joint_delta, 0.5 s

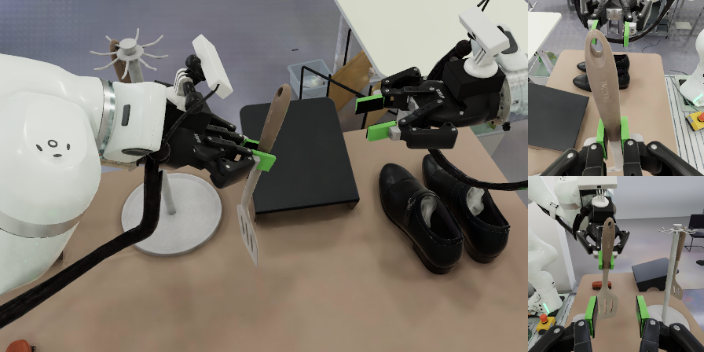R joints 89 -73 -62 -143 19 148 -75, 430 -151 401, 4 100 -9, 100 -4 -1, 48. L joints -27 -22 -3 -127 -62 128 80, 412 1 385, 8 -84 -54, -99 -14 8, 18. Camera -10 93 857, 63 -14 -76, -22 -97 0

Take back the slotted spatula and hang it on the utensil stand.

R390522487488461451513499 L530466432460554627350482
